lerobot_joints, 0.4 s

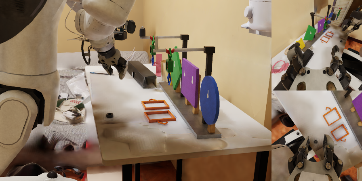R joints -6 -57 -24 -127 -16 40 33, 267 46 155, 31 54 -79, 87 -50 0, 47. L joints 6 12 29 -95 49 -40 49, 323 399 273, 61 -76 -23, -78 -63 2, 99. Camera 215 -1115 445, 10 95 -29, 99 -10 0
{"right_j1.pos": -5.8, "right_j2.pos": -57.2, "right_j3.pos": -23.8, "right_j4.pos": -127.4, "right_j5.pos": -16.4, "right_j6.pos": 40.3, "right_j7.pos": 33.1, "right_grip.pos": 39, "left_j1.pos": 5.6, "left_j2.pos": 12.4, "left_j3.pos": 29.0, "left_j4.pos": -95.0, "left_j5.pos": 49.3, "left_j6.pos": -40.1, "left_j7.pos": 49.3, "left_grip.pos": 82}

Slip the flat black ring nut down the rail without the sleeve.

{"right_j1.pos": -8.7, "right_j2.pos": -56.8, "right_j3.pos": -28.8, "right_j4.pos": -125.7, "right_j5.pos": -18.7, "right_j6.pos": 40.5, "right_j7.pos": 31.9, "right_grip.pos": 39, "left_j1.pos": 5.6, "left_j2.pos": 12.4, "left_j3.pos": 29.0, "left_j4.pos": -95.0, "left_j5.pos": 49.3, "left_j6.pos": -40.1, "left_j7.pos": 49.3, "left_grip.pos": 83}
